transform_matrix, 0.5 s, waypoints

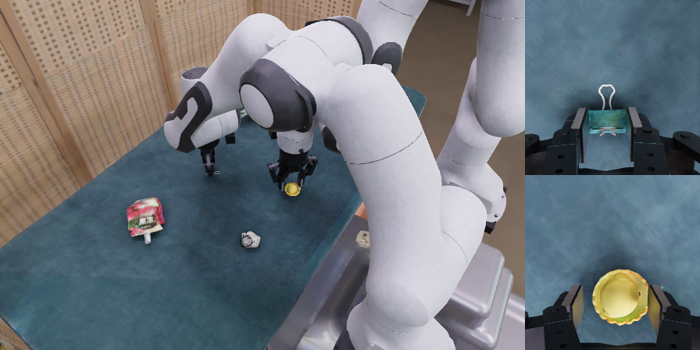R 372 9 42, 1 0 -100, -65 -76 -1, 46. L 609 80 27, 0 0 -100, -68 73 0, 25. Camera 36 654 864, 38 -56 -74, -83 -56 0
right matrix: 0.764 -0.645 0.007 0.372 -0.645 -0.764 0.003 0.009 0.003 -0.006 -1.000 0.042; gripper: 0.046
left matrix: -0.731 -0.683 0.005 0.609 -0.683 0.731 0.000 0.080 -0.003 -0.003 -1.000 0.027; gripper: 0.025

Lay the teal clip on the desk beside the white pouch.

right matrix: 0.847 -0.531 0.000 0.382 -0.531 -0.847 -0.003 -0.010 0.001 0.003 -1.000 0.092
left matrix: -0.648 -0.762 0.001 0.573 -0.762 0.648 -0.003 0.105 0.002 -0.002 -1.000 0.105; gripper: 0.000
